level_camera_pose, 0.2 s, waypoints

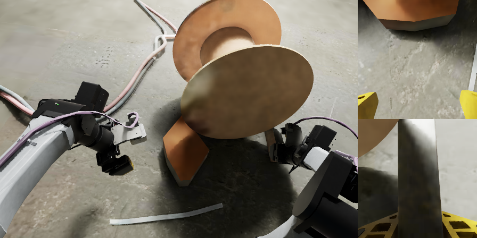R 416 697 370, 2 82 57, 100 1 -4, 30. L -106 568 281, 46 88 13, 33 -3 -94, 80. Camera 745, 6 81 58, 100 -7 0
R604674343502582557600501496030 L473642320546588513533497406080

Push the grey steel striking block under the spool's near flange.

R604675343502582557600501496069
